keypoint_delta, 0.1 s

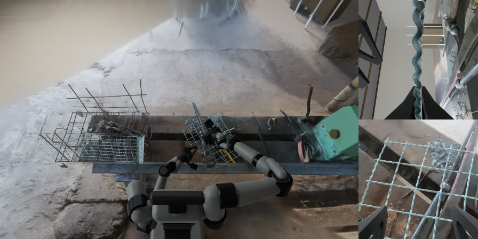R 175 1031 567, -46 68 57, 78 0 63, 65. L 120 1110 506, 79 1 62, 0 100 -1, 5. Camera 1231, 1 84 54, 100 -1 0

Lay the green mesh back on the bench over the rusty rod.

R522505478504501510520501505 L500500500500495500500506500
